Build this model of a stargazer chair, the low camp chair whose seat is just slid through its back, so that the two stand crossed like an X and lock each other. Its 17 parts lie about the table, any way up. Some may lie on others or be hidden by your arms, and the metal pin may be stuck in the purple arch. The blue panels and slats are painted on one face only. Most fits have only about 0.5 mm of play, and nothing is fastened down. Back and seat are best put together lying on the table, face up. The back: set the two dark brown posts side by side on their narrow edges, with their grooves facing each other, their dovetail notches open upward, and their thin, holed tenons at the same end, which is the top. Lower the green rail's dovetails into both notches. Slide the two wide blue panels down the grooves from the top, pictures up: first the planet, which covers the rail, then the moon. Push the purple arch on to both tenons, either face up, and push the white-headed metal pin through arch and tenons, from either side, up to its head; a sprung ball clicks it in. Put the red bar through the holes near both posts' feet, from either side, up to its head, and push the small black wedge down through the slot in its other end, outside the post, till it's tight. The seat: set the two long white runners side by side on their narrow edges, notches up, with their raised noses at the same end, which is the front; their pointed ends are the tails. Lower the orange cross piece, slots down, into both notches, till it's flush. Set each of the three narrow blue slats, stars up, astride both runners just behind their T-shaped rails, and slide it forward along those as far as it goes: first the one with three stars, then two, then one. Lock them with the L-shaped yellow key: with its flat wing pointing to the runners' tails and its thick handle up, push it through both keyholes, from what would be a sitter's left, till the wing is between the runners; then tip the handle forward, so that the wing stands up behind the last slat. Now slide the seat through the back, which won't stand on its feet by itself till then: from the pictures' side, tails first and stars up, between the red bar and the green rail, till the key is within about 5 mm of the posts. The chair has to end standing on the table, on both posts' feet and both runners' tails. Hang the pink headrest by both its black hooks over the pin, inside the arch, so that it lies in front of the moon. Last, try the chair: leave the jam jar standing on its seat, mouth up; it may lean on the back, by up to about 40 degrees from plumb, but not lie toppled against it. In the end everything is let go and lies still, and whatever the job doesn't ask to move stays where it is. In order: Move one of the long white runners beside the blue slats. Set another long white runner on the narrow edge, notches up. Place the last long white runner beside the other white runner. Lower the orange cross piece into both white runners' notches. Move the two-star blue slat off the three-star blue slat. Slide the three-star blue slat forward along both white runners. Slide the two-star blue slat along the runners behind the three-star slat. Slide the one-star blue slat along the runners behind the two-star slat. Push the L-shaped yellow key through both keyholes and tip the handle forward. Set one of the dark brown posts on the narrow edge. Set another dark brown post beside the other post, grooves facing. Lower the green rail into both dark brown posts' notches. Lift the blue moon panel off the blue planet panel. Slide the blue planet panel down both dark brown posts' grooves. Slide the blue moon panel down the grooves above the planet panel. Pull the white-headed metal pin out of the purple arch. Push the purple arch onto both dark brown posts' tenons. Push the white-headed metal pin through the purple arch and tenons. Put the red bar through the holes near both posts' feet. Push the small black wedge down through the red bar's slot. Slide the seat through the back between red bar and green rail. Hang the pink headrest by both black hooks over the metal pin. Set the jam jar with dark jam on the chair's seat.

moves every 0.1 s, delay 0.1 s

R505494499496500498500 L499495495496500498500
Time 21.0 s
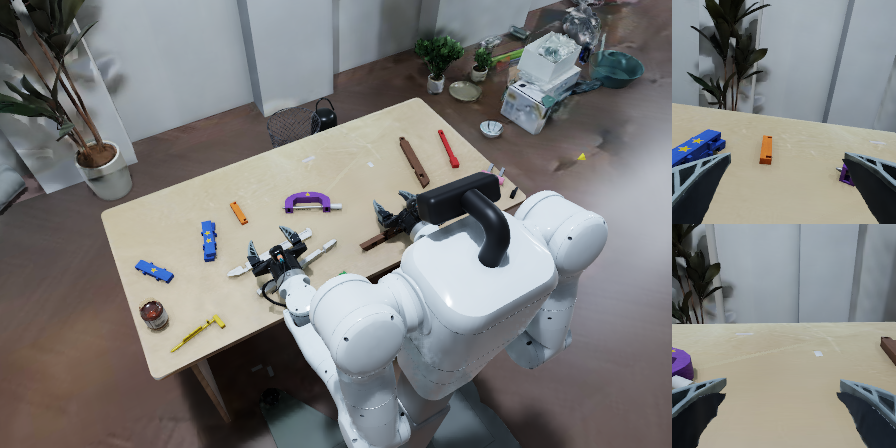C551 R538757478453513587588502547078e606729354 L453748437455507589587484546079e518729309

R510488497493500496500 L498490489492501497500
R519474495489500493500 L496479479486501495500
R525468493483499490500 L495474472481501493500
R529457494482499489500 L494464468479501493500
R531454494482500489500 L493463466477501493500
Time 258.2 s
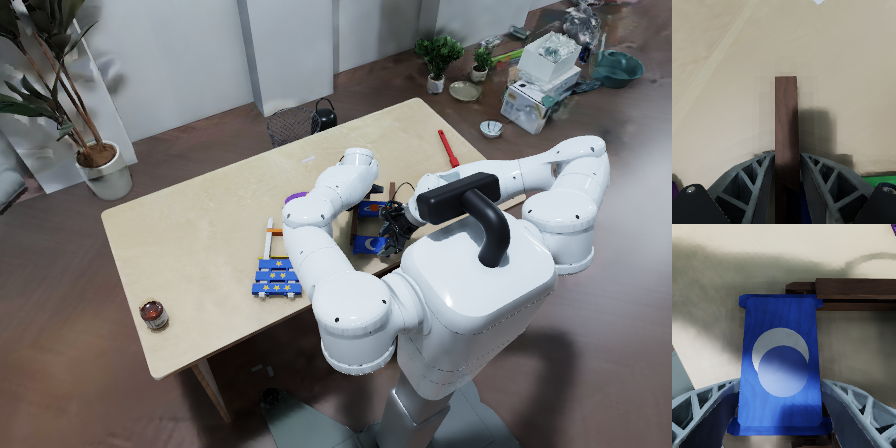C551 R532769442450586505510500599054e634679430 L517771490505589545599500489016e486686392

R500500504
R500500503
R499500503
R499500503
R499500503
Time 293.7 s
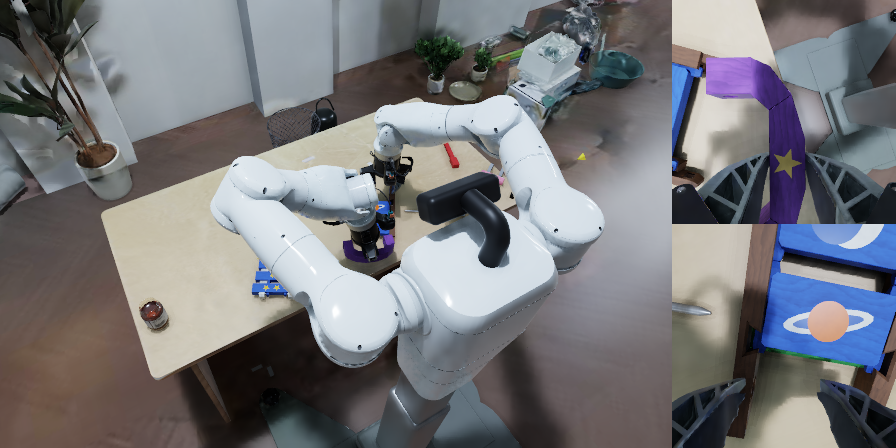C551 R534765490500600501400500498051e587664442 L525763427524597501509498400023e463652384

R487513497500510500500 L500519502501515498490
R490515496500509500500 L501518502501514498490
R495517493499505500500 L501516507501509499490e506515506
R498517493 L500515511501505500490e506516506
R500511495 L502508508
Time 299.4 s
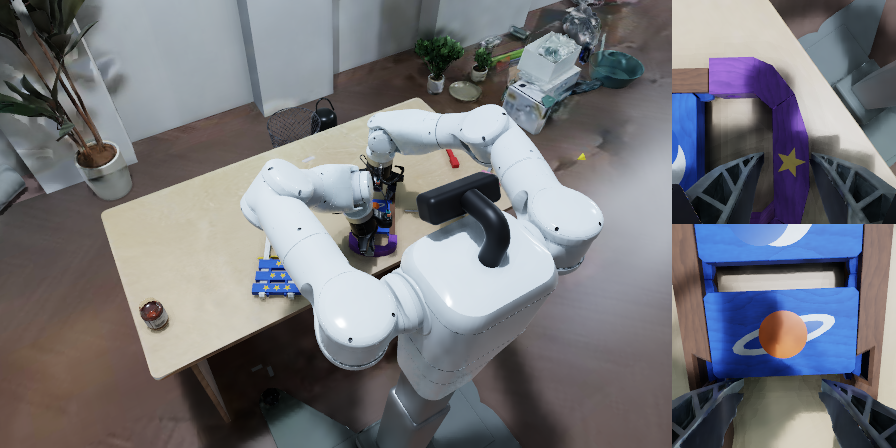C551 R532767489497600500401497515055e588667442 L526772440526596497491500400032e473660391

R522486502500515507500
R528491497499517508500
R529493495499518510500
R535494492497521511500
R538494491496523512500
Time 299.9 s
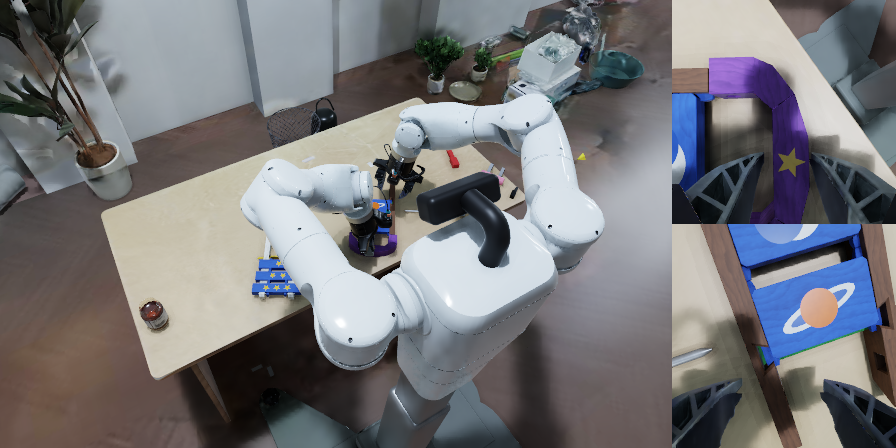C551 R548763487479598501415481550055e614662439 L526772440526596497491500400032e473660391

R542494491495525513500
R544495490494526514500
R546495490492527514500e559508468
R547496488490527514500e553509465
R548497488488526515500
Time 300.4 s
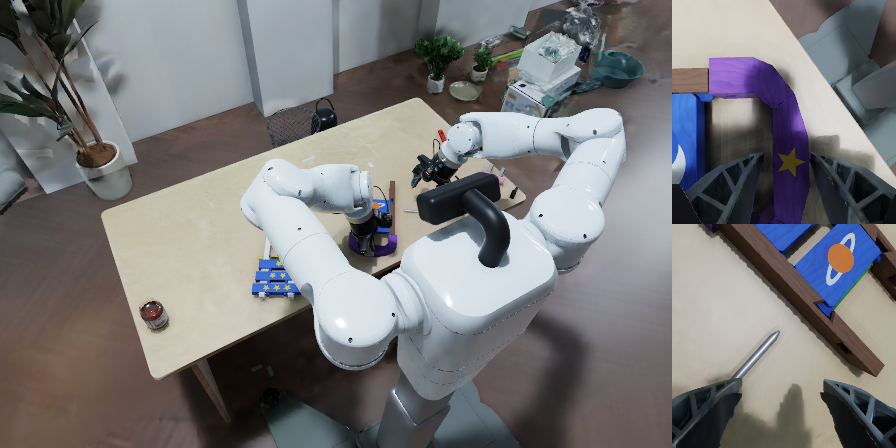C551 R569761482458591503451474583055e639663428 L526772440526596497491500400032e473660391

R549497489488525515500
R549497491487525514500
R548498490486524513500
R542502492487520511500
R536506493488516509500
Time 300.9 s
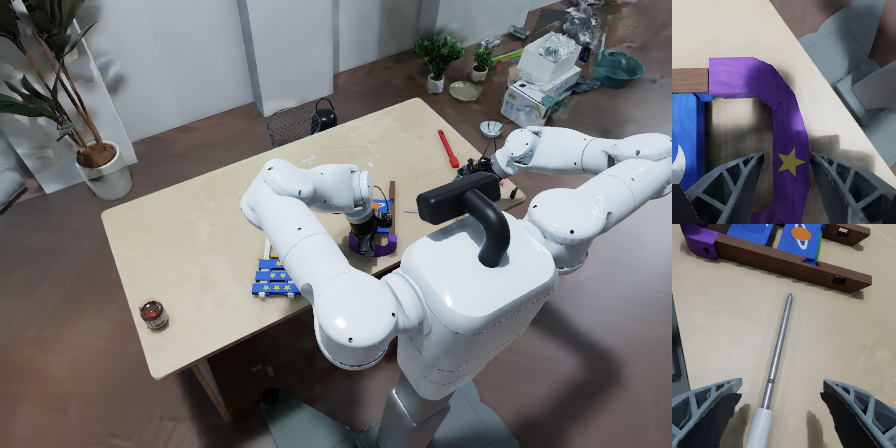C551 R590759476436577505495490599055e654664414 L526772440526596497491500400032e473660391

R526510495491511506500
R519513497494508504500
R510509498497504502500
R505505499
hold
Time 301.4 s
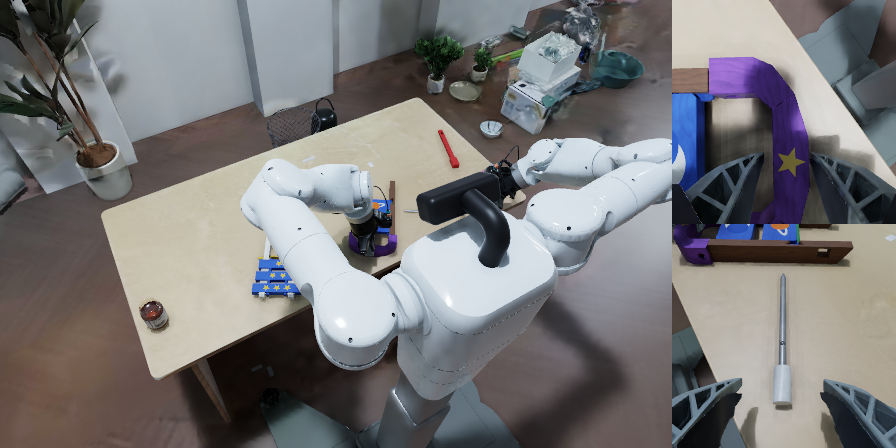C551 R598762474431572506508499600055e655665412 L526772440526596497491500400032e473660391

hold
hold
R497508501500500499483
R494514501500500499483
R493515500500500499490
R497511500
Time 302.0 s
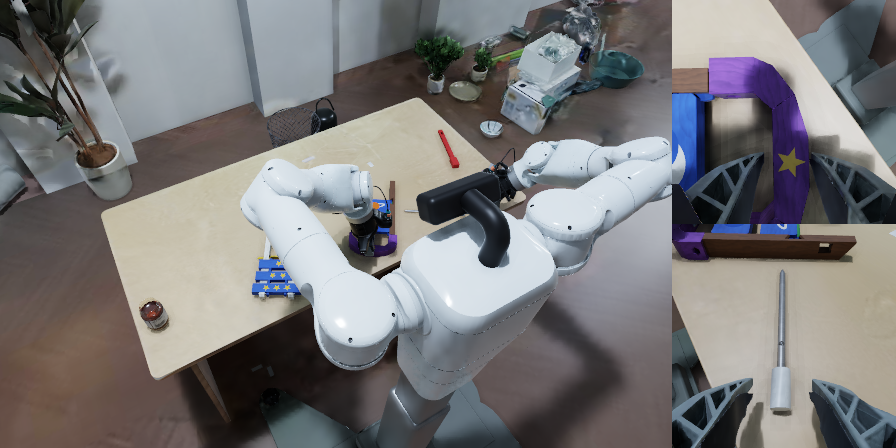C551 R596767475432573506508499600039e654666414 L526772440526596497491500400032e473660391

R498509500
R498508501
R498508500
R498507500
R499507500
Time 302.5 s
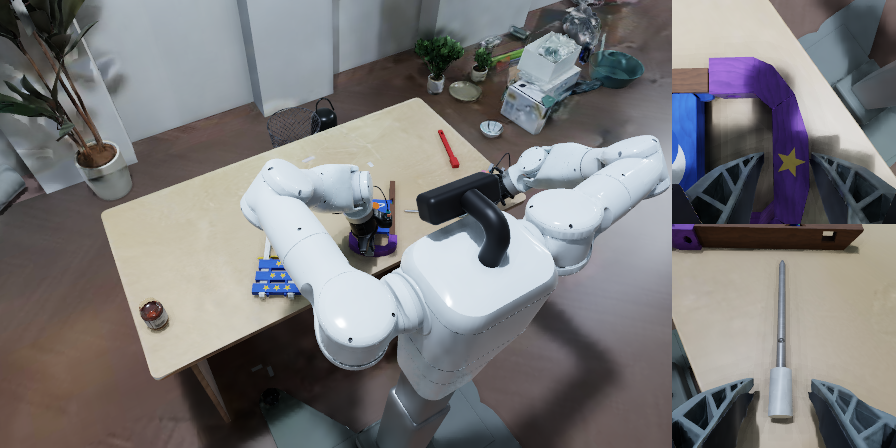C551 R594770475432573506508499600039e652667417 L526772440526596497491500400032e473660391

R498507501
R499506501
R500503500500500500461
R501501500500500500461
R501501501500500500476
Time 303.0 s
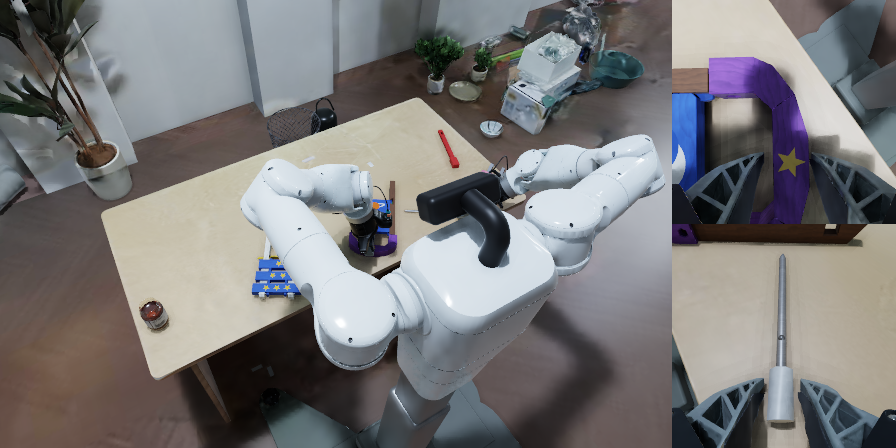C551 R593772475432573506507499600016e650668418 L526772440526596497491500400032e473660391

R500501501500500500484
R501501500500500499484
R501500500500500499484
R501500500
hold
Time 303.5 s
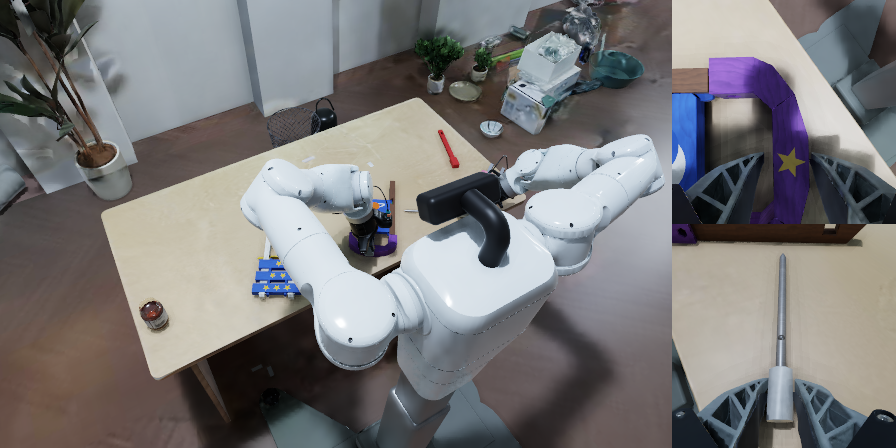C551 R593772475432573506507499600016e651668417 L526772440526596497491500400032e473660391

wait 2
R500492494 L499497500
R499484488500500501490 L499493500
R495480476 L498489501
R493483465500500503490 L497486501
R490493455500500504490 L497486501500499499500
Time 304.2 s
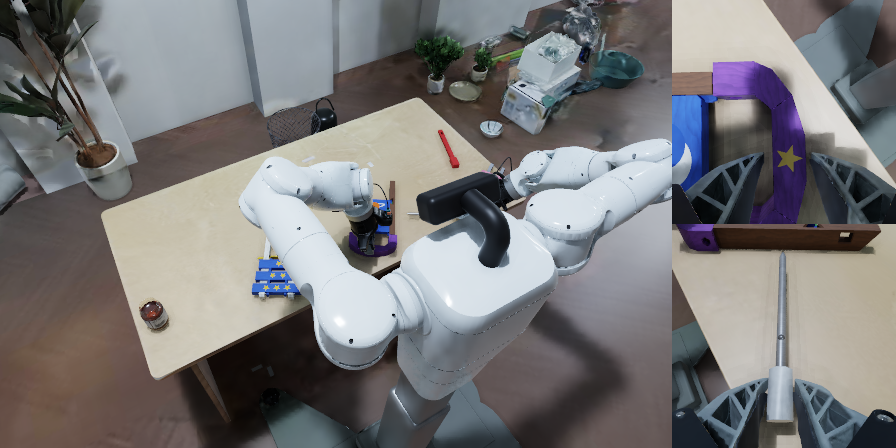C551 R593767463432573506508499600016e657665409 L526767439527596497491499400032e472658391

R490502450500500503490 L498487501
R490507451499500503490 L498492500500499498509
R489508458 L499495499500500497509e492502495
R487509475 L499497498500500497505
R486509489 L501499498
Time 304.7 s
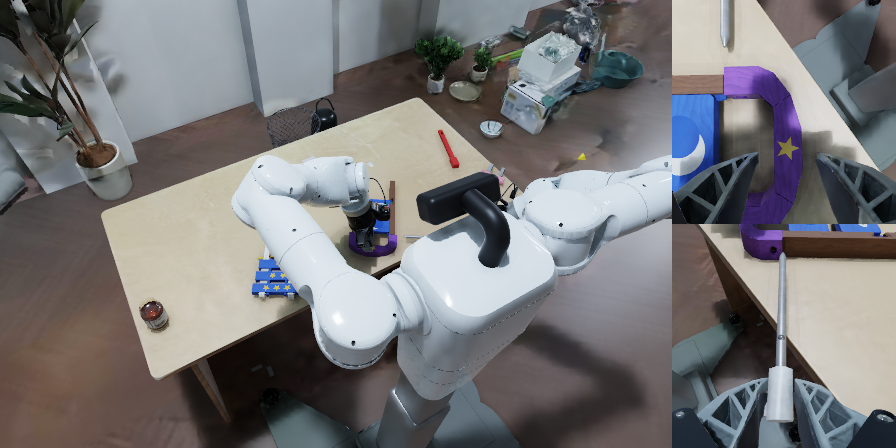C551 R589771445430571506508500600016e662663401 L525764439530595497491499400040e469656389

R490505498
R496501499
hold
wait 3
L500505500500499499500
L501510501
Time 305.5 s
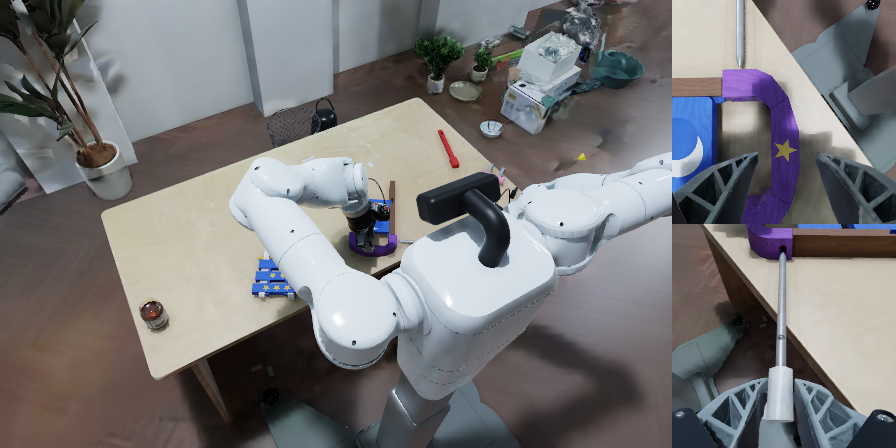C551 R586772444430571506508500600016e661663402 L526765439531595497492500400040e469657389

L501511501
L501509501
L501506500
L501506500
L501507501
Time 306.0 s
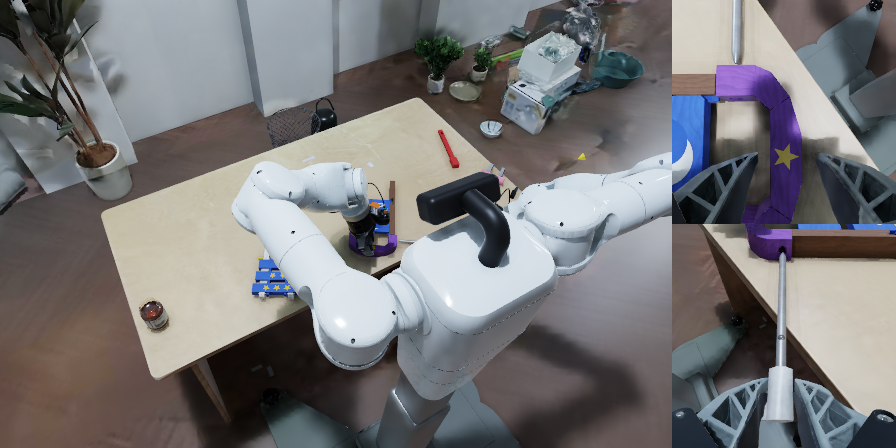C551 R586772445430571506508500600016e661663402 L526769439532595497492500400040e469660389

L501508501
L500506500
L500503500
hold
L500500501501500500460
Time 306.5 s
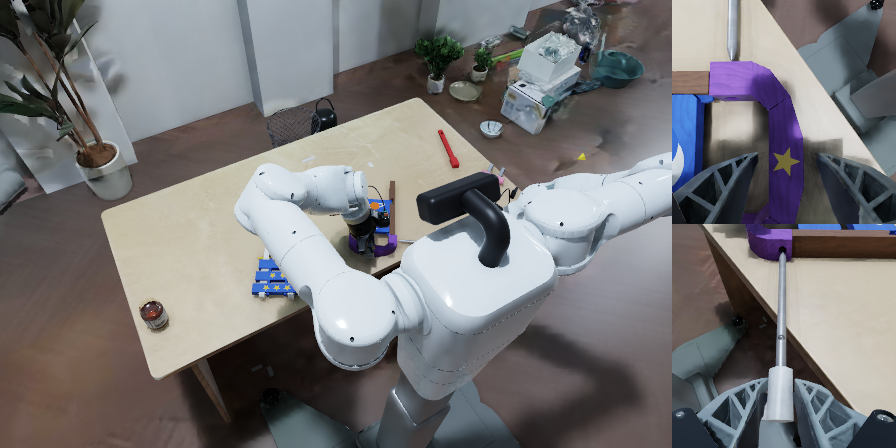C551 R586772445430571506508500600016e661663402 L527771439532595497492499400040e470661390

L500500501501500500460
L500500499500500500475
L499500500500500500478
L499500500500500500478
L499500500500500500478
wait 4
R498500500
R497500499
R496500500
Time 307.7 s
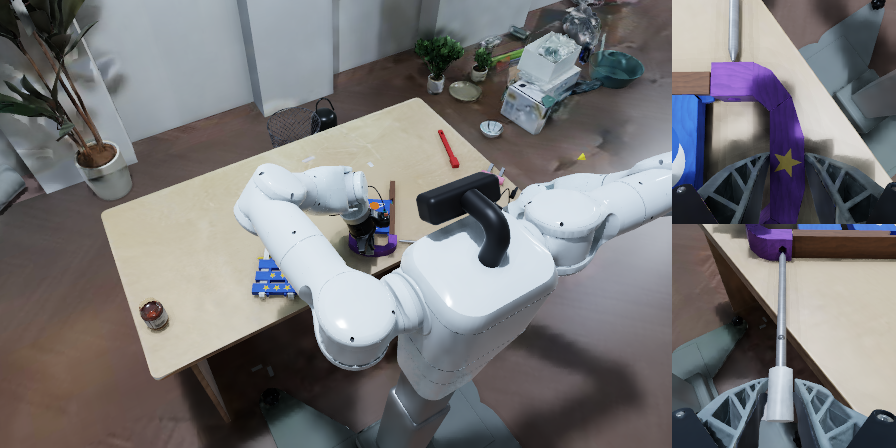C551 R586772445429571506508500600016e661664403 L527771439532595498492500400023e470661390

R495500500
R495500500
R495500500
R496499500
R496499500
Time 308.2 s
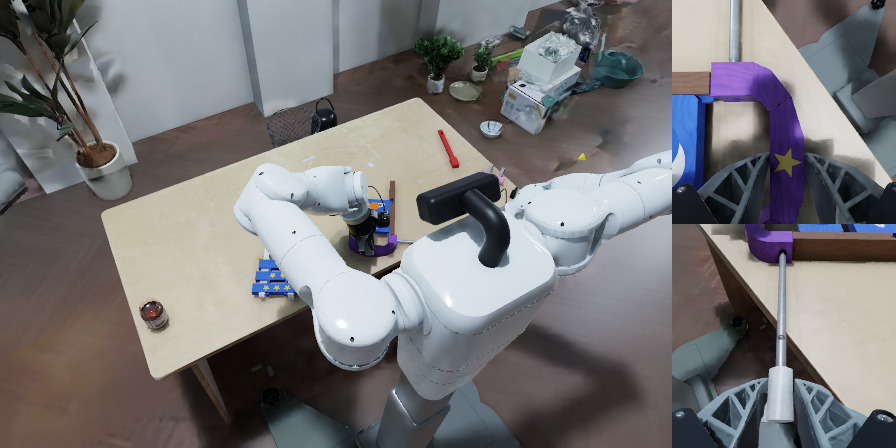C551 R584772444430571505508500600016e660664404 L527771439532595498492500400023e470661390

R494499501
R492499501
R493499501
R493499501
R492499501
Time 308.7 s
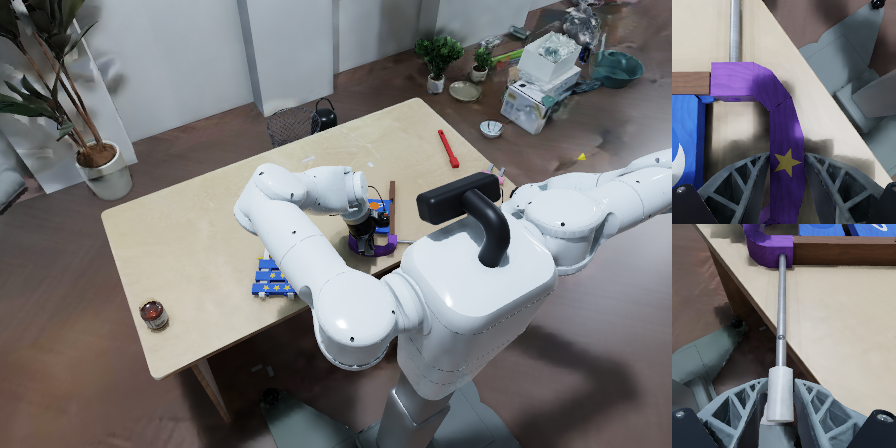C551 R581772445430571506508500600016e660664405 L527771439532595498492500400023e470661390

R493499501
R493499501
R492499501
R493499501
R493499501
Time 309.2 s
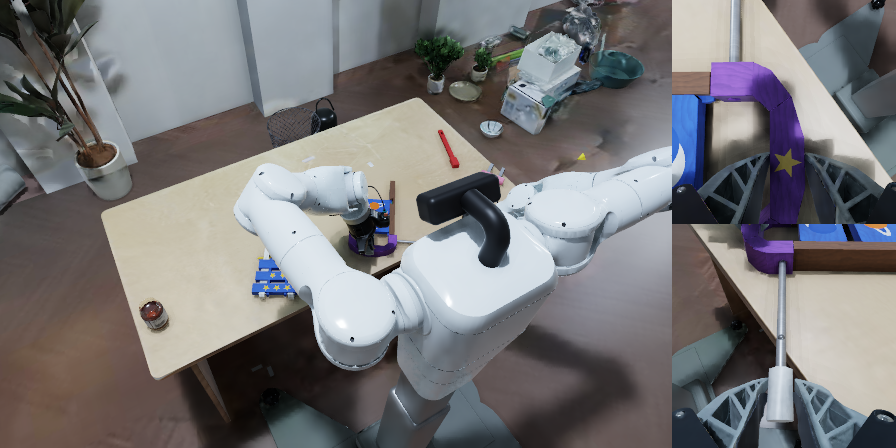C551 R578772445430571506508500600016e659665406 L527771439532595498492500400023e470661390

R492499501
R493499501
R493499501
R492499501
R492498501
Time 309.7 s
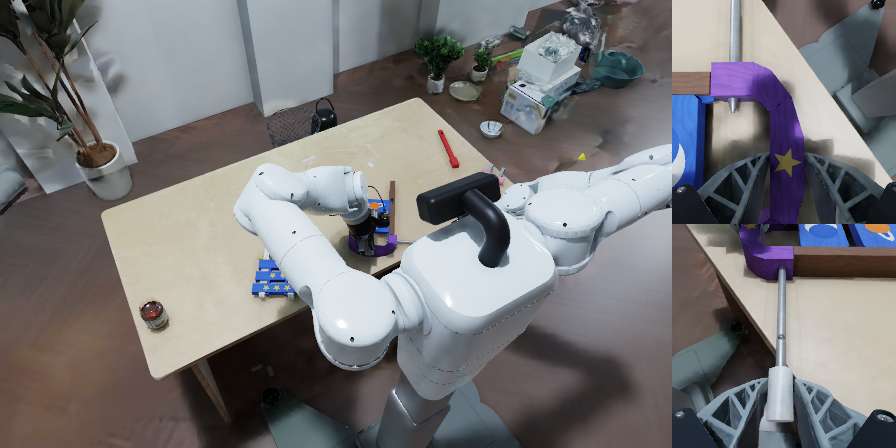C551 R575772445430571506508500600016e658665408 L527771439532595498492500400023e470661390

R492498501
R491498501
R493499501
R493499501
R492499501
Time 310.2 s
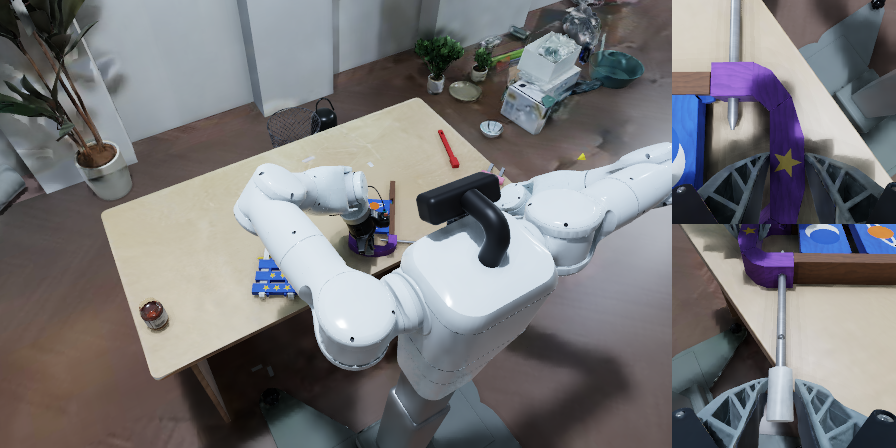C551 R572772446430571506508500600016e657666410 L527771439532595498492500400023e470661390

R492499501
R491498500
R500500500500500500490 L502500499
R500500500 L503500499
L503500499
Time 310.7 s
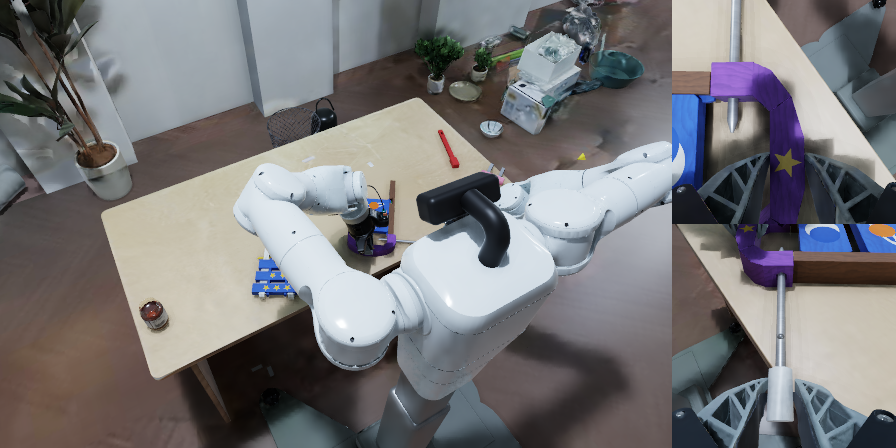C551 R571772446430571506508500600016e656666410 L526771439531595498493500400023e469661390

L503500499
L503500499
R499499500500500499490 L503500499
R499498500 L503500499
R499497500500500498490 L503500499
R499496500500500498490 L503500499
R495497500 L503500499
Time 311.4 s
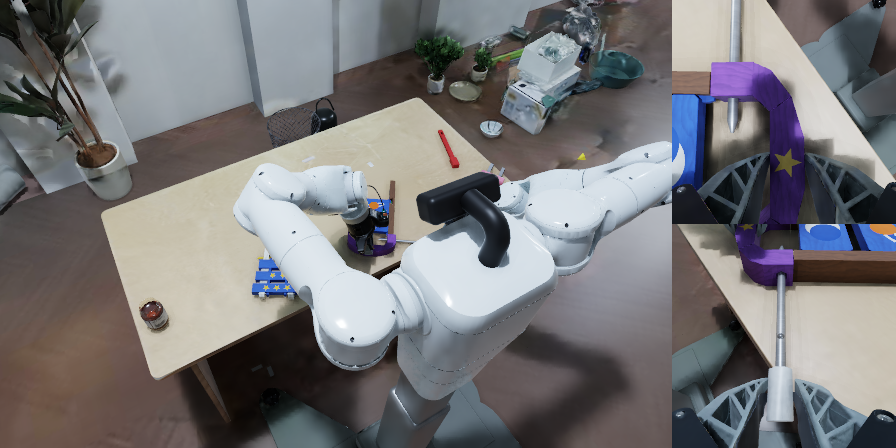C551 R571772446432573506509500600016e656666410 L526771439532595498492500400023e470661390

R493498501
R493498502
R493498502
R492498502
R493498502
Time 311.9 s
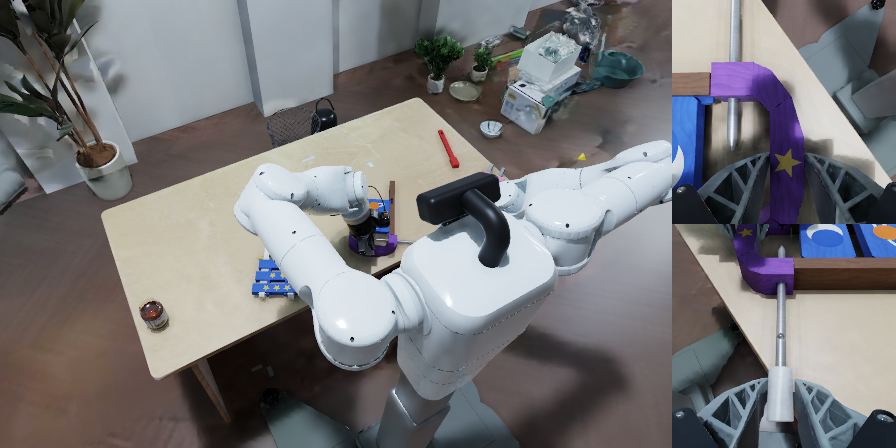C551 R568772446432573505509501600016e655666412 L527771439532595498492500400023e470661390

R493498502
R492498502
R493498502
R493499502
R492499502
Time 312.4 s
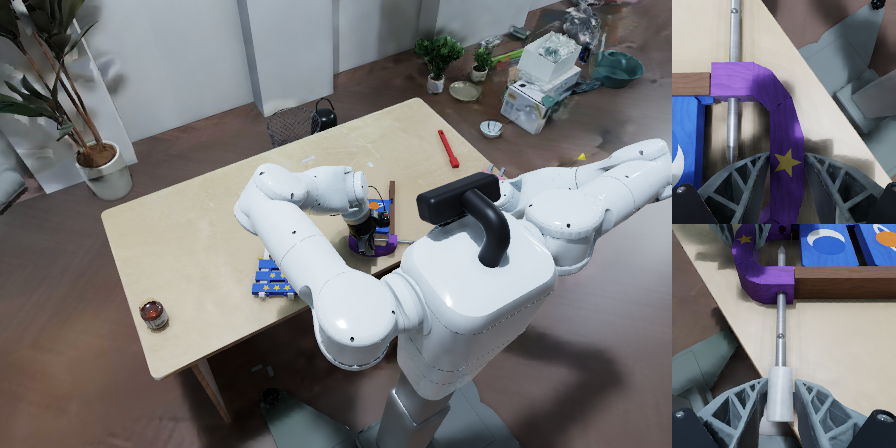C551 R565772446432573505509501600016e654667413 L527771439532595498492500400023e470661390

R493498501
R493498501
R492499502
R493499502
R494499502
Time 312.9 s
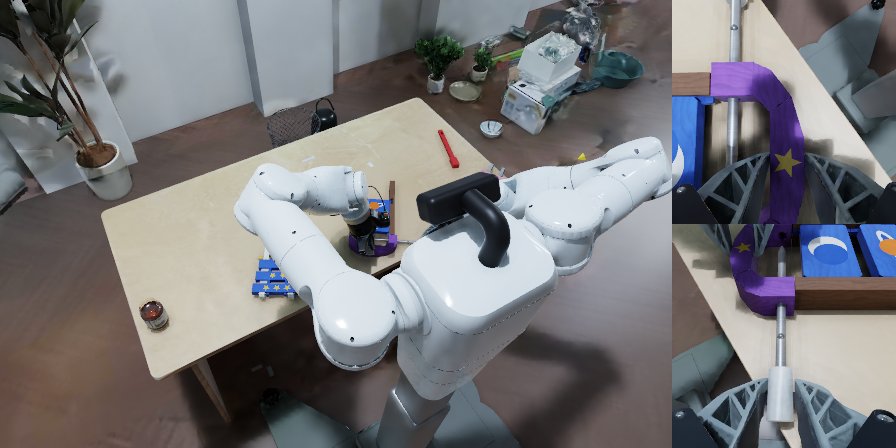C551 R562772446432573505509500600016e653667415 L527771439532595498492500400023e470661390

R493499502
R494499501
R494499501
R493499502
R493499502
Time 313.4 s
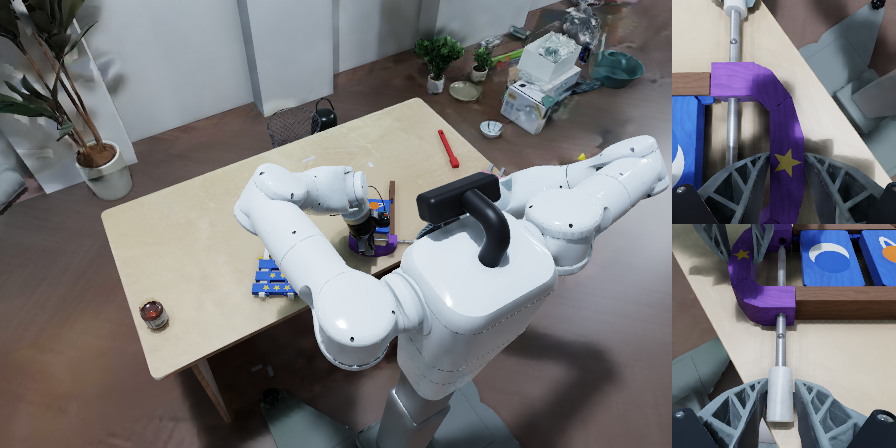C551 R559772447432573505509501600016e651668417 L527771439532595498492500400023e470661390

R494499501
R494499501
R496499501
R498499501
hold
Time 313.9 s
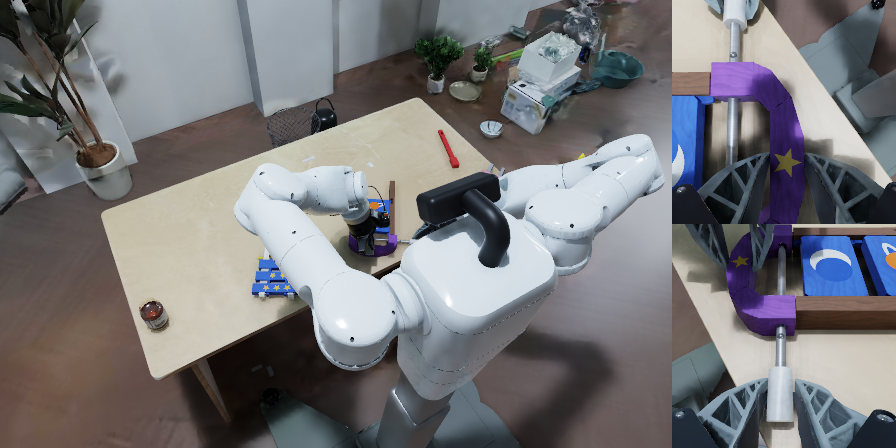C551 R557772447432573506509500600016e650668418 L527771439532595498492500400023e470661390

hold
R499499501501500498490
R498498500501500497490
R498498501
R497499501
R497500500
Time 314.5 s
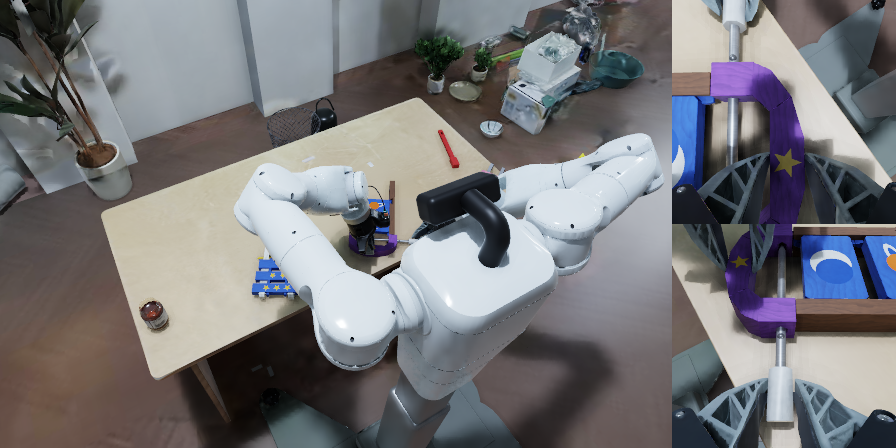C551 R556771447434575506509499600016e650668419 L527771439532595498492500400023e470661390

R497500501
R494500501
R492500501
R491499501
R491499501
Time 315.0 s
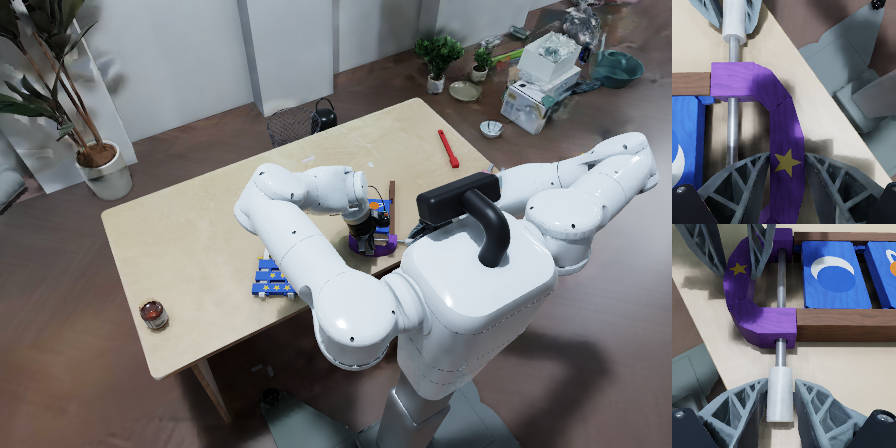C551 R553771447434575506509499600016e648669420 L527771439532595498492500400023e470661390

R491500501
R491500501
R494500501
R495500501
R494500501
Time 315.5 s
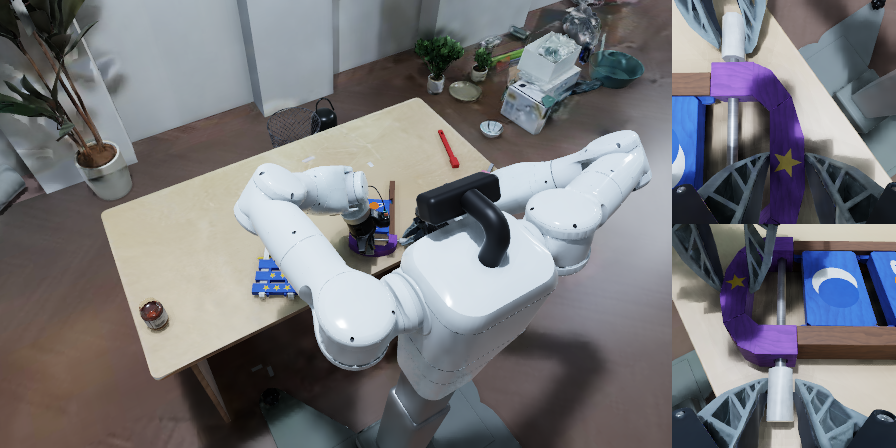C551 R549771447434575506508499600016e646669423 L527771439532595498492500400023e470661390

R495500500
R496500500
R497500500
R497500500
R496500500
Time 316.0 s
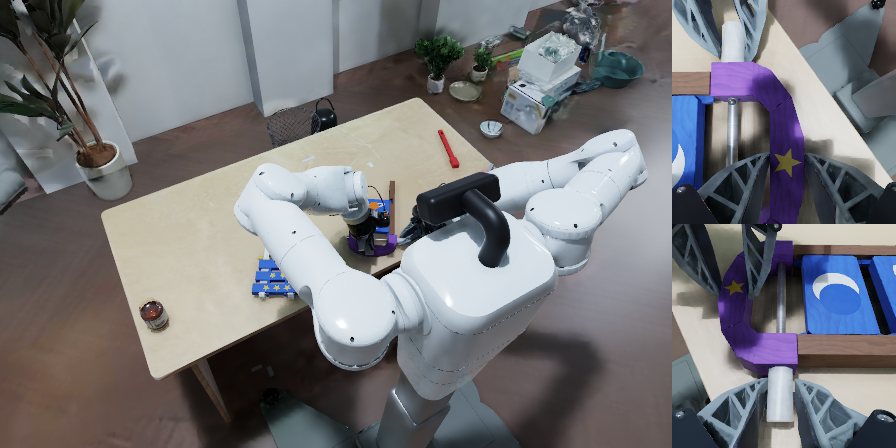C551 R547771448434575506509499600016e645670424 L527771439532595498492500400023e470661390

R497499500
R497499500
R498499500
R498499499
R498499499
R498499500
R498499500
R498499499
R498499499500500500514
R498499500500500500509
R498500499500500500506
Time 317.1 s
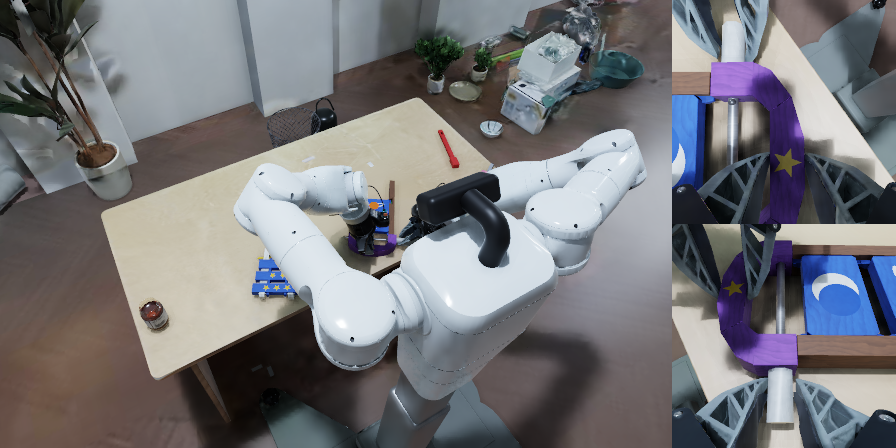C551 R546771448434575506509499600026e645670424 L527771439532595498492500400023e470661390

hold
hold
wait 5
R506491503500502500500
R511481505500504500500
R519475520502511499536
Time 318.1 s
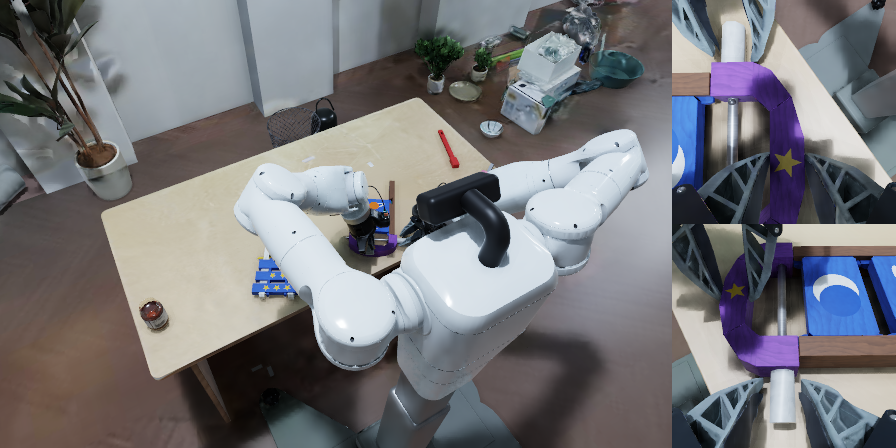C551 R550767449436576510514500599031e648668421 L527771439532595498492500400023e470661390

R525474531502517499536
R531481545503523499523
R534489555504526499505
R536494558505527500500
R538496559505528502500
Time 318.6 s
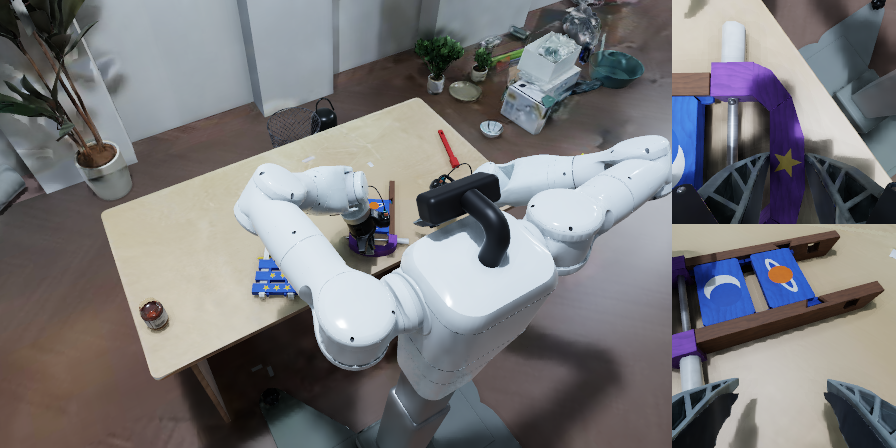C551 R565761471446576537551495586060e653666415 L527771439532595498492500400023e470661390

R539497558505528503500
R540497558506527503500
R538497557507526505500
R538497557508526506500
R538498556509526506500e492513508
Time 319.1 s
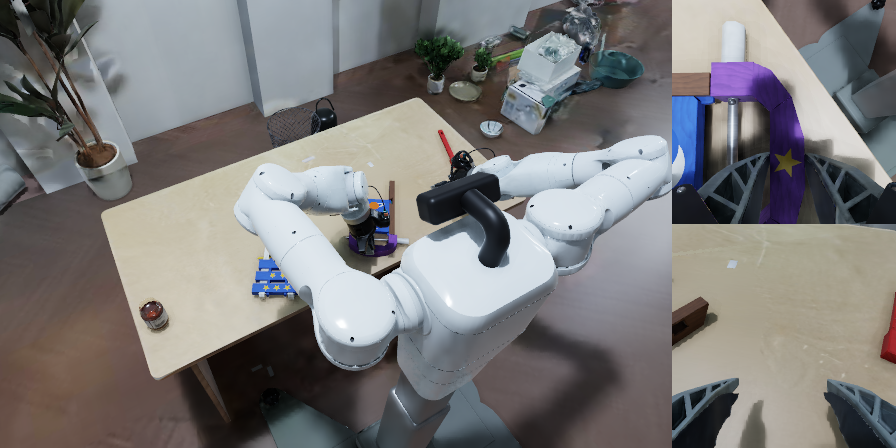C551 R585759500466566567587494549060e652667416 L527771439532595498492500400023e470661390

R536498555509524507500e489516509
R530504545507520507500
R525506540507516505500
R516508530505511504500
R512509522504508503500
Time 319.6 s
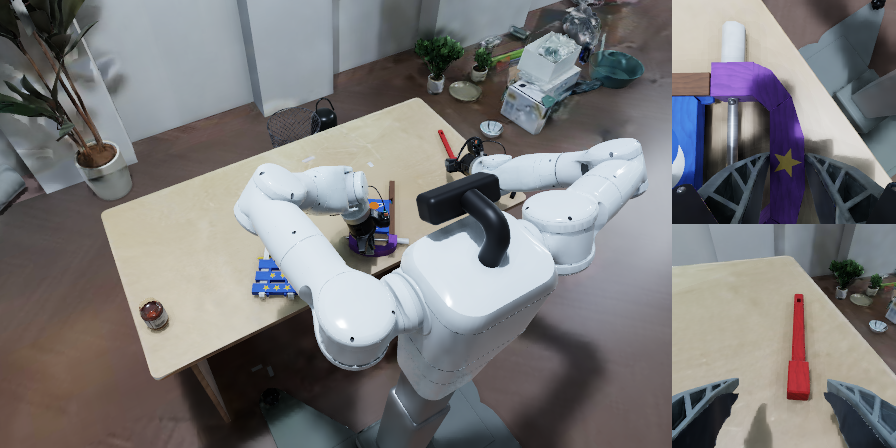C551 R598761522485553583598500518060e646673421 L527771439532595498492500400023e470661390

R506505511502504501500
R503501503
R501498502
R501498502
R501498502
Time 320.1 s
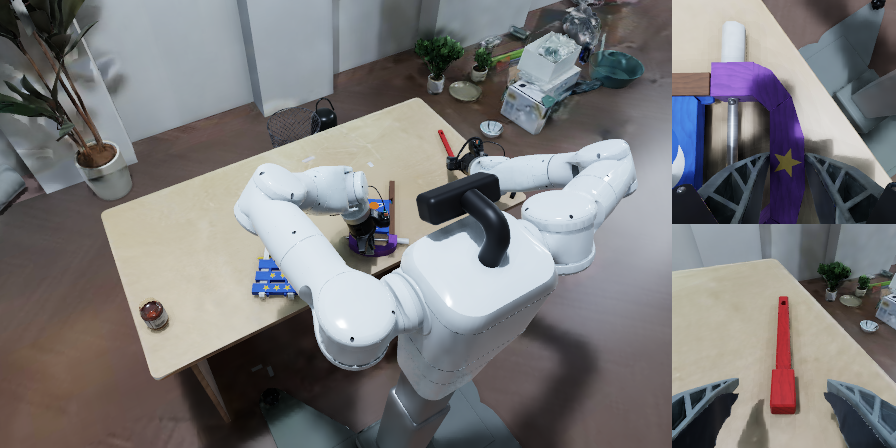C551 R600762525488552584599501514060e643676424 L527771439532595498492500400023e470661390

R501498502
R500498502
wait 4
R500507504501499500482
R499514507501499499482
R501518506500500498490
R501513503
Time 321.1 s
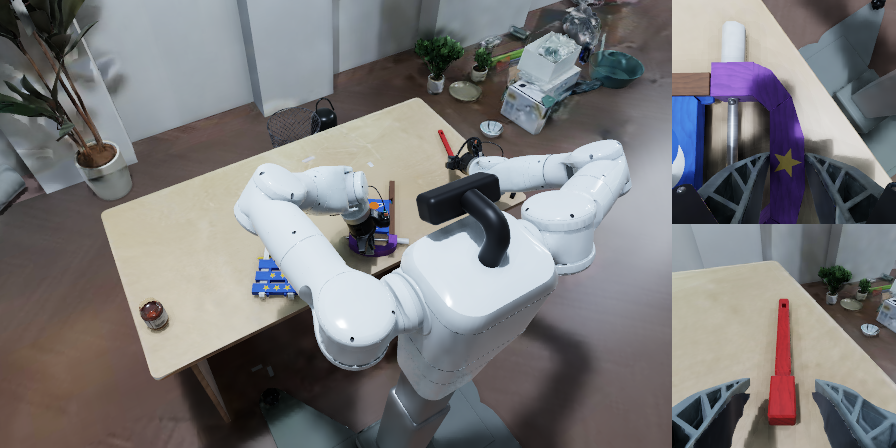C551 R599766528487551585599500515043e641678425 L527771439532595498492500400023e470661390

R502511502
R501510502
R501510502
R501509502
R501509502
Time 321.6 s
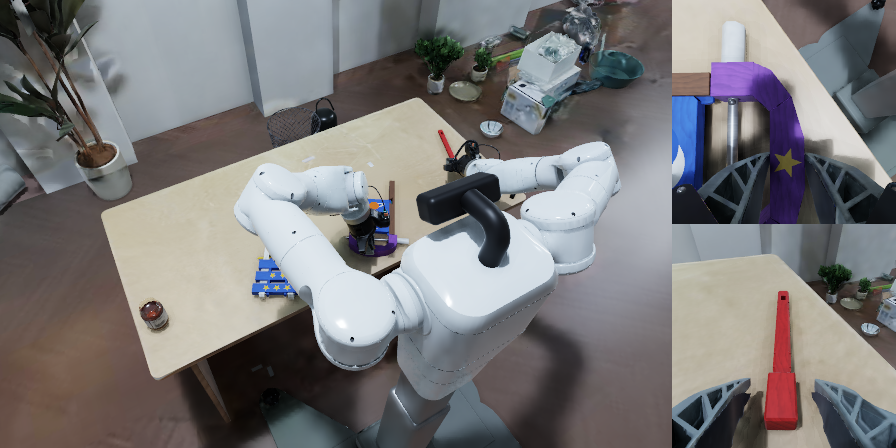C551 R599770530487551585599500515043e637681427 L527771439532595498492500400023e470661390

R500509502
R501507501
R501504500499500500460
R501502499500500500460
R500502499500500500471
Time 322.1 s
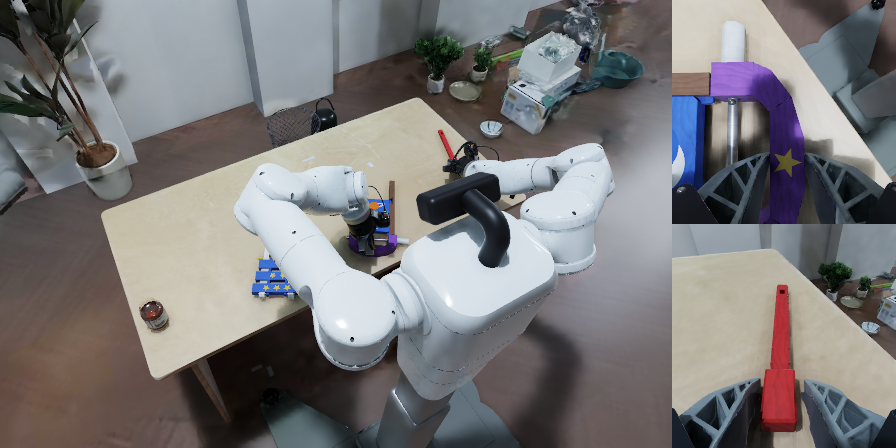C551 R599771531487551585599500515022e636682427 L527771439532595498492500400023e470661390

R500502499500500500479
R501502499499500500479
R501501499500500500479
hold
hold
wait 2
